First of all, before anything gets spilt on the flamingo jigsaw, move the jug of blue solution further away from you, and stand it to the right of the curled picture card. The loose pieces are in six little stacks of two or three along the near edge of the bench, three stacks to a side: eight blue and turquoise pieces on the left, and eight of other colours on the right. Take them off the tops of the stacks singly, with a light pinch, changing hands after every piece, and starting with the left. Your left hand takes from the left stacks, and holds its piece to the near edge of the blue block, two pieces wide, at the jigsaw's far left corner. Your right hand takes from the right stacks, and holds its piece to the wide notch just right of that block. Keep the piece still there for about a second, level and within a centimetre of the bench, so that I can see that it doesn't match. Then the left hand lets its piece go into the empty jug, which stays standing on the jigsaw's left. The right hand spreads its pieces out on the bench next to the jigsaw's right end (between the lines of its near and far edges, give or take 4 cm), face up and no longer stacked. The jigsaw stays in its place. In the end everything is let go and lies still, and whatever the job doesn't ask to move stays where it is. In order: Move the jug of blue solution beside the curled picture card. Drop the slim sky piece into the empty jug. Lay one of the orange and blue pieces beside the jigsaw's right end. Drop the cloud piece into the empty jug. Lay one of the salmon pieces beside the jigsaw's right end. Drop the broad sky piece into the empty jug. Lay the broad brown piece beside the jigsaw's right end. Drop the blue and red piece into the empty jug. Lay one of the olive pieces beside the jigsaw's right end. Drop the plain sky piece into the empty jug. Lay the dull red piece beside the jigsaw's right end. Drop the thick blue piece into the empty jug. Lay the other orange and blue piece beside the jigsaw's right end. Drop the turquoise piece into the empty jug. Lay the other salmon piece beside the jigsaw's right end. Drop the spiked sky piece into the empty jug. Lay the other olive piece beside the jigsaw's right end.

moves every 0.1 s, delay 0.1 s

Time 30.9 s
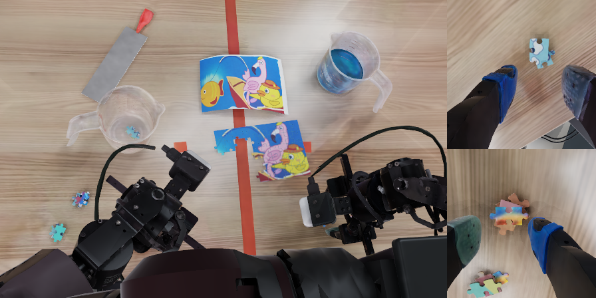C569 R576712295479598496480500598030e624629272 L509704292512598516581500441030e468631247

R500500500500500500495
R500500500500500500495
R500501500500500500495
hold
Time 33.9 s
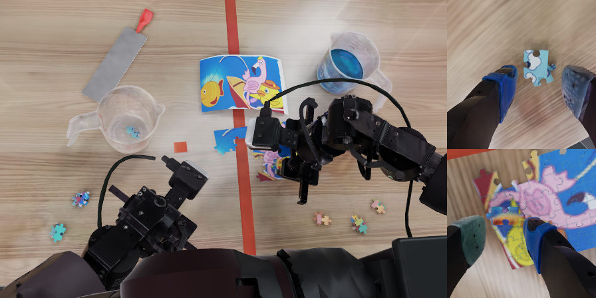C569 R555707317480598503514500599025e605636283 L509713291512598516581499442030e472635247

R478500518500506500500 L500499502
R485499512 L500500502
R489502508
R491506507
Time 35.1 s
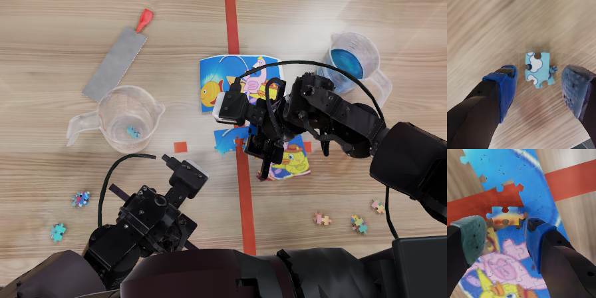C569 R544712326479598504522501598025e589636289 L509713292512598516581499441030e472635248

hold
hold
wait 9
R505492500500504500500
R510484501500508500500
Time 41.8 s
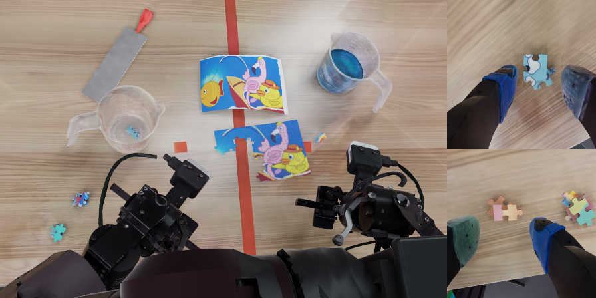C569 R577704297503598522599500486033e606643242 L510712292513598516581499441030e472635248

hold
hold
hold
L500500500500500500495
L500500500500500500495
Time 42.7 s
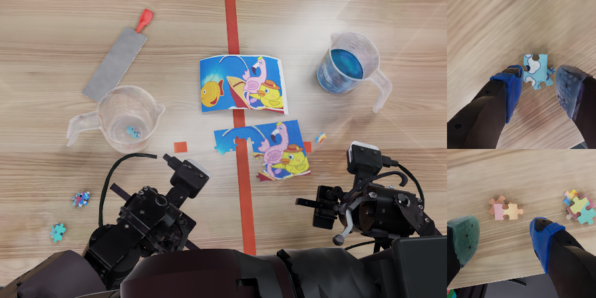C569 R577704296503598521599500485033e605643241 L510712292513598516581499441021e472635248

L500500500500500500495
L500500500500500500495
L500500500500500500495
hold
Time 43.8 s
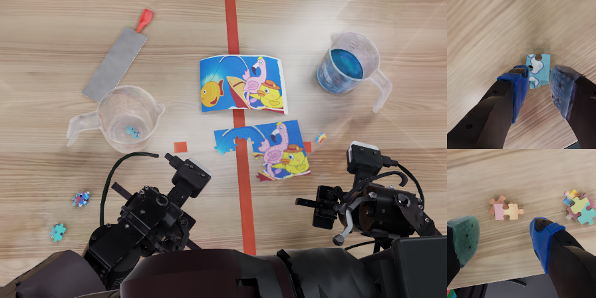C569 R577704296503598521599501485033e605643241 L510710292513598517580499441015e471634247

L495476494500500501508
L496485496
L498495497
L499501497
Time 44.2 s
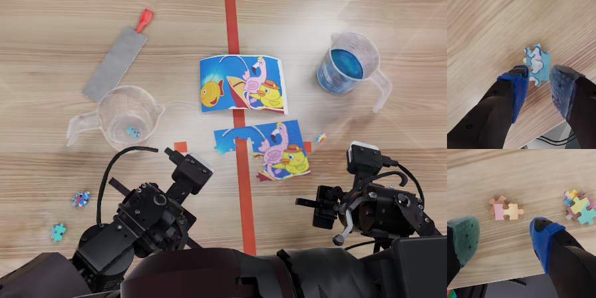C569 R577704296503598521599500485033e605643241 L509703291513597518580500440015e468631246

L498501498
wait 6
R500504497500500500507 L508501508
R500509495500500500507 L515502516
R499513493 L524501528
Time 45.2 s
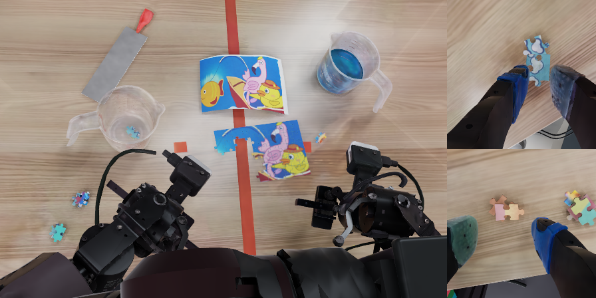C569 R577705296503597522599501486037e604643240 L509704291511598515581500441015e469632247

R500514493e481502487 L527500533
R499510495e479502486 L522499527
R498508495 L522499527
R497508496 L524501529
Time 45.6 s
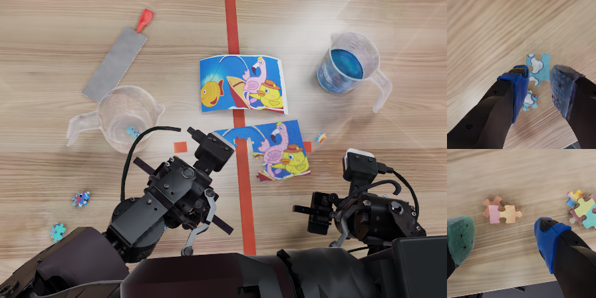C569 R577709295503597522599500486039e599643237 L518705300512598516581500442015e477639254

R500508498 L529501533
R500505499e489501496 L520499523
R500504500e489501496 L519498522
R499505499 L519500523
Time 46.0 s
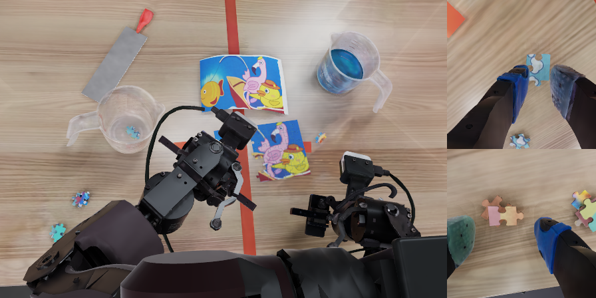C569 R576711295503597522599500486039e597644236 L526706309512598516581499442015e484643262

R499505498 L522499526
R500503500 L516498519
L512501514
L510504513
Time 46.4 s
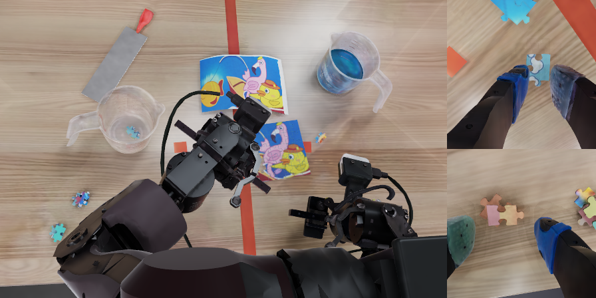C569 R576712294503598521599500485039e595644236 L531707315512598516581499442015e491644267

L511503513
L509502512
L508501510
L506503507
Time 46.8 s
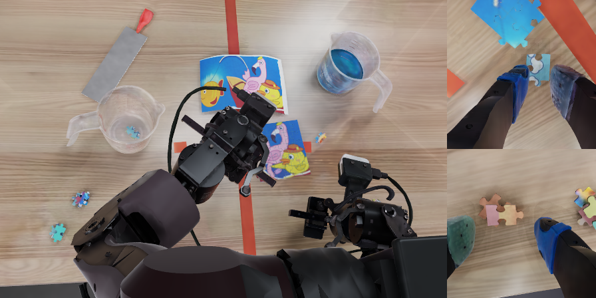C569 R576712294503598521599500485039e595644236 L534709318512598515581499442015e494644270

L505504507
L504505506
L503504506
L503501505
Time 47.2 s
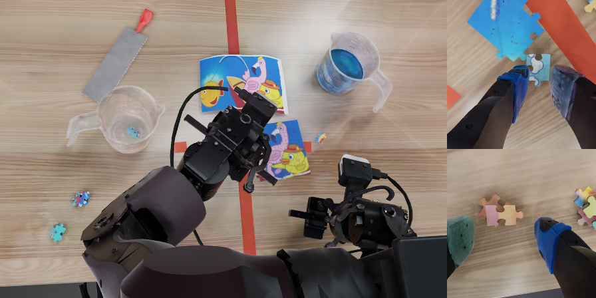C569 R577713294503598521599500485039e595644236 L535712319512598515581499442015e496644271

L502499504
L503498504
L502498503
L502498503
L502498504
L502498503
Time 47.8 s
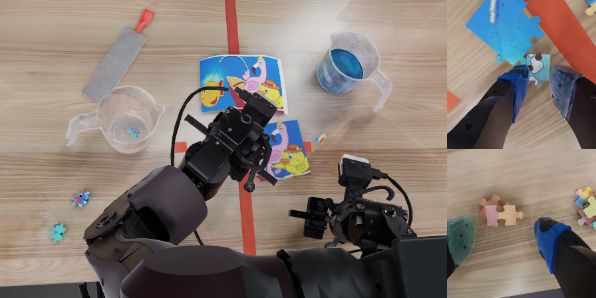C569 R577713294503598521599500485039e595644236 L535712320512598516581500442015e497644272

L501499502
hold
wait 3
L496489501
L492478502
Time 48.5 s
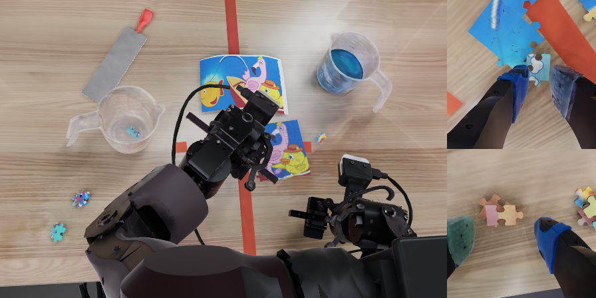C569 R577713294503598521599500485039e595644236 L536711320512598516581500441015e496644272

L484472504
L475471506
L478477505
L478477506
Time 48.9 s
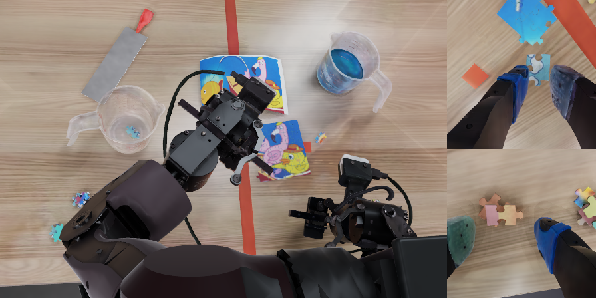C569 R577713294503598521599500485039e595644236 L531701321513598517580500440015e490642271

L476475504
L472473507
L469476507
L466479507
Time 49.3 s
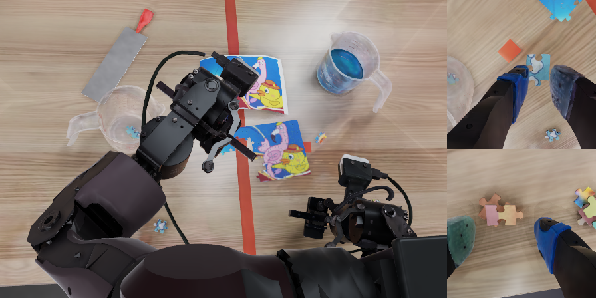C569 R577713294503598521599500485039e595644236 L522692323513598516580499440015e483639271

L465481506
R501500499500500500495 L464488507e478483499
R500500500500500500495 L462495507e479482499
R501500500500500500495 L459498507
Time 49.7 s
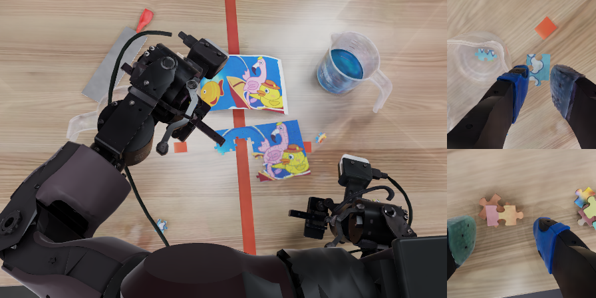C569 R576713294503598521599500485037e595644236 L510686326514598517580499440015e476634270

R500500500500500500495 L463507505
R501500500500500500495e496500498 L467515505
R501500500500500500495 L479520502
R500500500500500500495 L490522500
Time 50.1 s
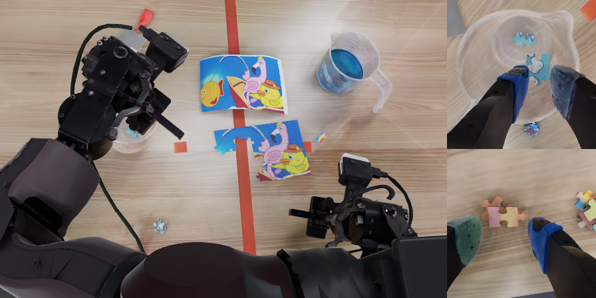C569 R576712295502598522599501485030e594644236 L497689328513598517580500440015e472631270

R499500499500500500495 L498514498499499500514
R500500499500500500495 L501506496498500499508
R500500499500500500495 L500502497
L500502498
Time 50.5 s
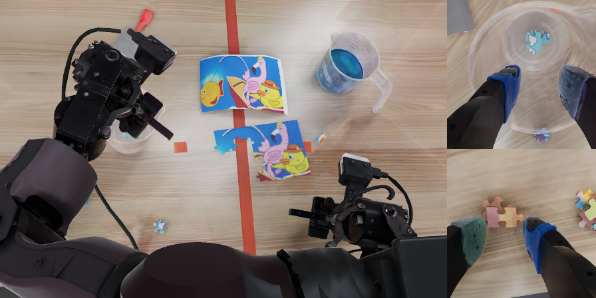C569 R576712294502598522599501485024e594644236 L495693329512598517580501441024e472631270

L500501498
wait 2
L501489496
L501476495
L505478485501496500500
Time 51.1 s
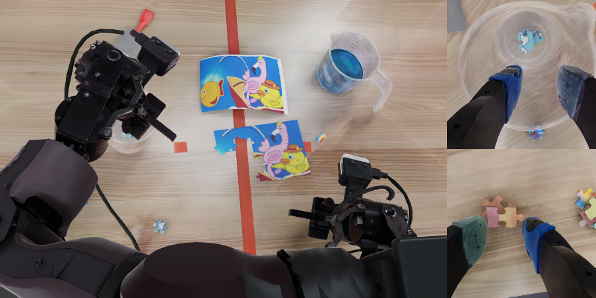C569 R576712294502598522599501485023e594644235 L497691328513598516580499440023e472631269

L507487473501492501500
L509496468499494500500
R500496499 L509503466498495500512
R500491498 L509506466499493501512
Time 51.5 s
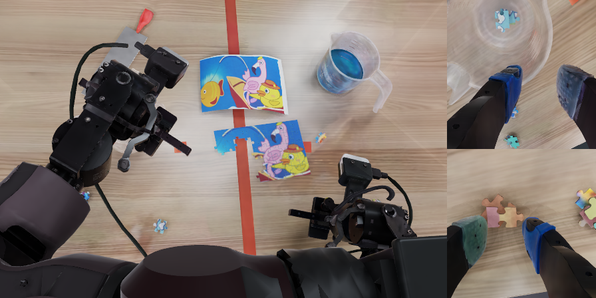C569 R576712294502598522599501485023e594644235 L500686319512598518586499448025e468629262

R500489498 L511509464499493500507
R500486498500500499495 L511516466499494500500
R501483497500500499508 L509522468499493501500
R499482497 L510524468498493500500
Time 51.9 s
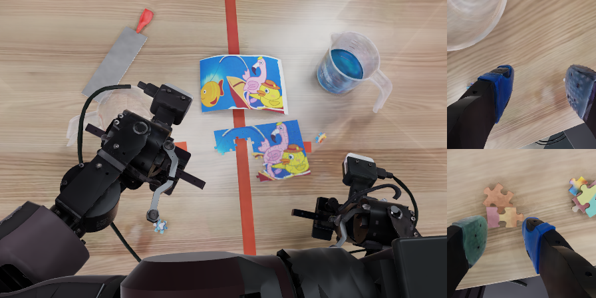C569 R576708293503598521599500484023e594643234 L503690307509598520591500459034e467630254

R500489498 L510522471498494499500
R500496499e496499496 L509519476499495499500
Re494500497 L508515481499496500500
L506513484499497500500
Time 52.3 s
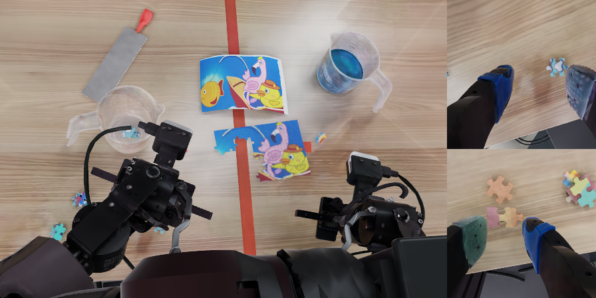C569 R576704292503598521599500486023e595642232 L505698298507598520594500467034e468631248

L504508490
L502507491499498500500
L502506493
L503506493499498500500
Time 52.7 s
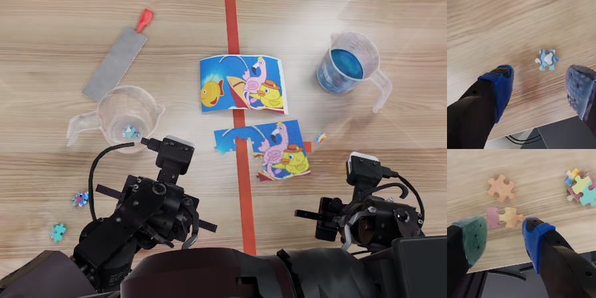C569 R576704292503598521599500485023e594642232 L507701294507598520595500470034e469632246

L502506493
L502506494
L502506493500498500500
L502505494
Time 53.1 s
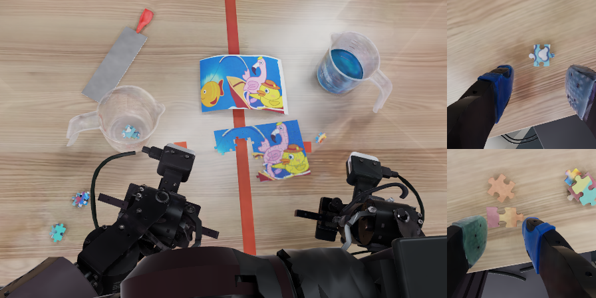C569 R576704292503598521599500485023e594642232 L508703292506598520596499472034e470633245

L501503496
L500501498
hold
hold
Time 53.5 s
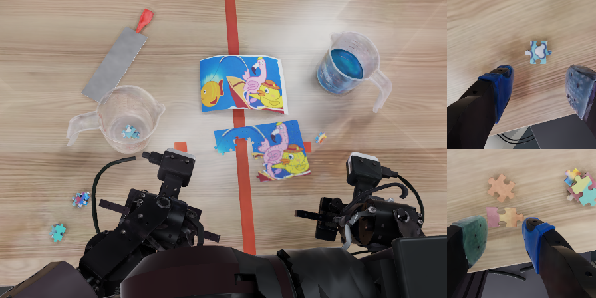C569 R576704292503598521599500485023e594642232 L508704291506598520596499473034e470633244

R492501508500496500500 L501506499
R485501515500492500500 L502511499
R477501524501488501500 L502514498
R473501529501486501500 L502514499
R481501522501490500500 L501510499
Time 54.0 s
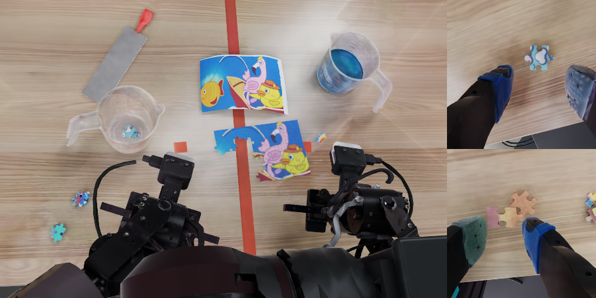C569 R571705297501598520600500497023e593645238 L508708291506598520596500474034e472635244

R480500523502490500500 L501507499
R477501525501488500500 L500507500
R474501527501488501500e497505536 L500507500
R475500529501487500500e498503539 L501506500
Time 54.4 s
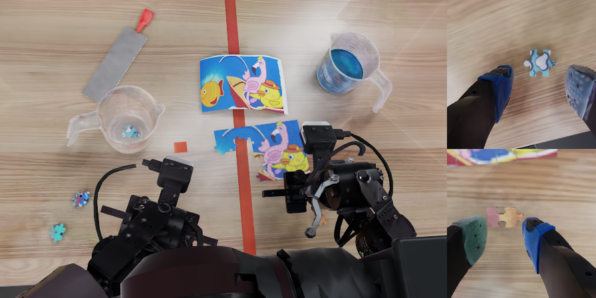C569 R562706305497598520599501512023e590647248 L508711290506598520597500474034e473636244

R476500531501486499500 L501505501
R479499530502487499500 L501504501
R475499528502489501500 L500502501
R476500525501491501500e492495534
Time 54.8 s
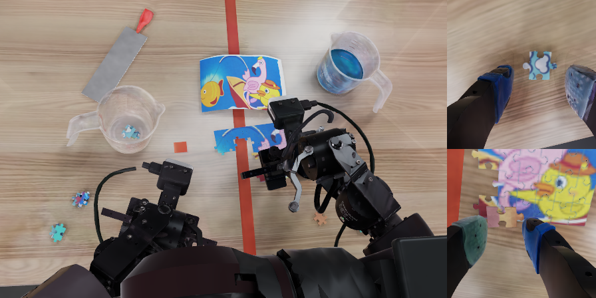C569 R555706314495598520596499528023e588648260 L508713290506598519597499474034e474636244

R479499522501492500500e494493532
R491498518502495499500
R493502514
R492506510
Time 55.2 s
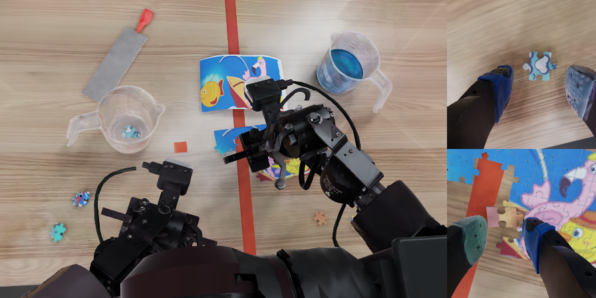C569 R547707322492598520593500538023e585646270 L509713290506598520596500474034e474636244

R491505508
R492504507e498495515
R494503506e501495515
R499504507
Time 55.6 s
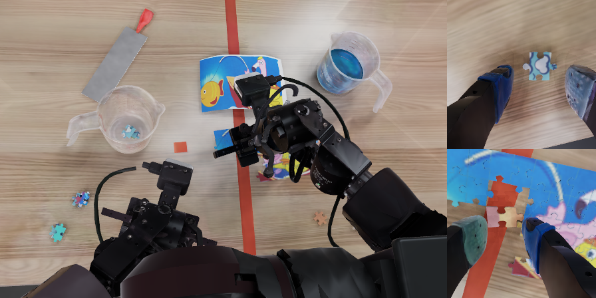C569 R543709324490598519592502538023e582645274 L509713290506598520596500474035e474636244

R502506507
R501507503
R498506501
R498503501
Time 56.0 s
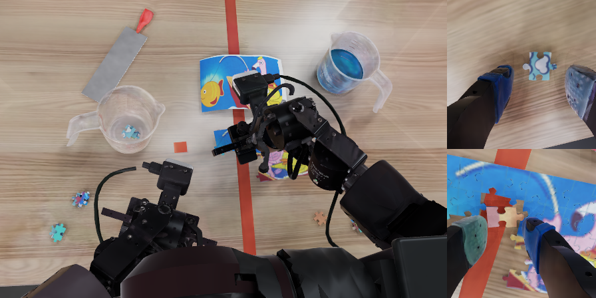C569 R544711326492598520593500538023e581644277 L509713290506598520596500474035e474636244

Re502498506
Re503498505
R503500503
R504501502
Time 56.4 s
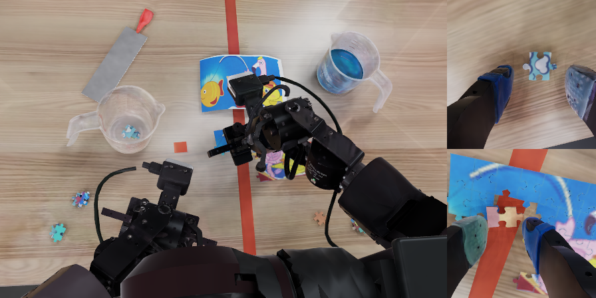C569 R542712326490598519592502538023e581643278 L509713290506598520596500474035e474636244

R503501501
R502501501
hold
hold
